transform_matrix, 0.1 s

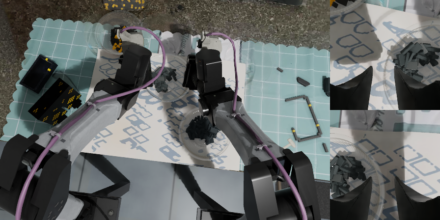R 455 -49 58, 71 24 -66, 14 -97 -20, 34. L 432 107 65, 69 0 -72, 13 -98 12, 32. Camera 157 -1 771, 23 3 -97, 12 -99 0
right matrix: 0.692 0.138 0.708 0.455 -0.052 -0.969 0.240 -0.049 0.720 -0.203 -0.664 0.058; gripper: 0.034
left matrix: 0.709 0.133 0.693 0.432 0.180 -0.984 0.004 0.107 0.682 0.122 -0.721 0.065; gripper: 0.032

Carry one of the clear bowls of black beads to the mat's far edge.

right matrix: 0.693 0.138 0.708 0.454 -0.053 -0.969 0.241 -0.046 0.719 -0.204 -0.664 0.058
left matrix: 0.717 0.134 0.684 0.431 0.177 -0.984 0.008 0.108 0.674 0.115 -0.729 0.057; gripper: 0.034
